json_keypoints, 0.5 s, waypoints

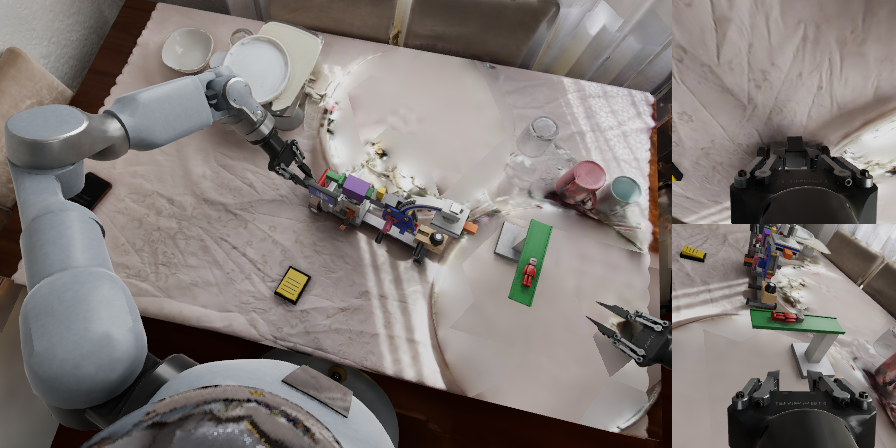R 453 -402 153, 31 76 -57, 94 -16 30, 32. L 483 265 37, -2 -61 -79, 100 -3 0, 24. Camera 100 -12 1011, 31 16 -94, 46 -89 0
{"right": {"points": [415.3, -493.0, 221.3, 428.1, -397.5, 145.1, 477.2, -405.8, 160.8]}, "left": {"points": [484.9, 338.3, 131.8, 504.7, 264.1, 37.0, 460.8, 265.6, 36.8]}}

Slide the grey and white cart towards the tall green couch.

{"right": {"points": [415.5, -493.0, 221.4, 428.1, -397.6, 145.2, 477.4, -405.9, 160.9]}, "left": {"points": [484.2, 319.0, 131.7, 492.2, 245.2, 36.9, 472.2, 245.9, 36.8]}}
